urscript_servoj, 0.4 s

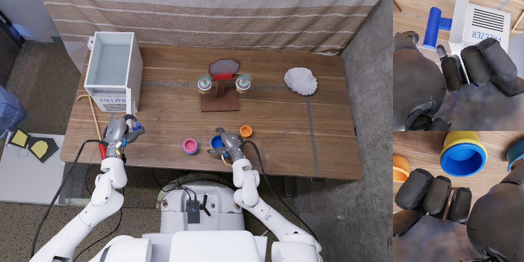R joints -62 -32 -40 -138 -64 -52 35, 450 -44 88, 15 41 -90, -92 39 3, 92, tips -63 -111 232, -67 -222 232, -22 -142 136, 2 -144 130, 17 -149 127. L joints 94 59 -24 -154 -6 55 10, 465 281 251, 39 -41 -82, 72 69 0, 34, tips -73 148 215, -73 192 216, -40 149 120, -16 154 117, 1 158 112. Camera 50 49 1221, 38 0 -93, 2 -100 1
servoj([-1.0809, -0.5578, -0.7033, -2.4012, -1.1100, -0.9148, 0.6022]) # right
rq_move(7) # right
set_thumb([-0.063, -0.111, 0.232]) # right
set_index([-0.067, -0.222, 0.232]) # right
set_middle([-0.022, -0.142, 0.136]) # right
set_ring([0.002, -0.144, 0.130]) # right
set_little([0.017, -0.149, 0.127]) # right
servoj([1.6326, 1.0335, -0.4246, -2.6926, -0.1034, 0.9650, 0.1744]) # left
rq_move(163) # left
set_thumb([-0.073, 0.148, 0.215]) # left
set_index([-0.073, 0.192, 0.216]) # left
set_middle([-0.040, 0.149, 0.120]) # left
set_ring([-0.016, 0.154, 0.117]) # left
set_little([0.001, 0.158, 0.112]) # left

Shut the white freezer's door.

servoj([-1.0000, -0.3515, -0.9673, -2.2744, -1.4662, -1.0917, 0.7018]) # right
rq_move(0) # right
servoj([1.5910, 1.0473, -0.3721, -2.6546, -0.1067, 0.9508, 0.1926]) # left
rq_move(181) # left
set_thumb([-0.072, 0.151, 0.214]) # left
set_index([-0.071, 0.188, 0.216]) # left
